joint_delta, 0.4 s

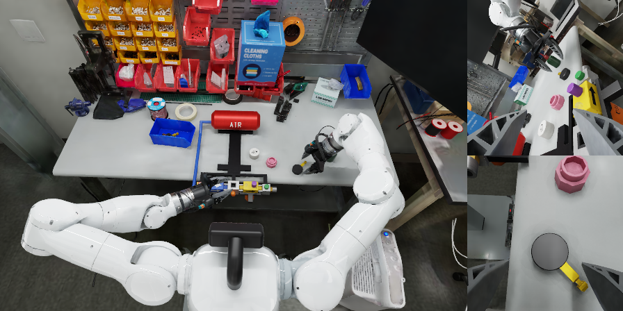R joints 26 -50 -56 -54 63 -11 77, 508 -279 57, 0 42 -91, 100 1 0, 67. L joints 122 24 -83 -134 -8 -20 30, 365 36 123, 51 -85 -14, -50 -16 -85, 44. Camera -143 2 1061, 56 2 -83, 5 -100 1

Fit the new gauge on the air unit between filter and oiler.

R496501500505500499500501 L599590281610508482436499
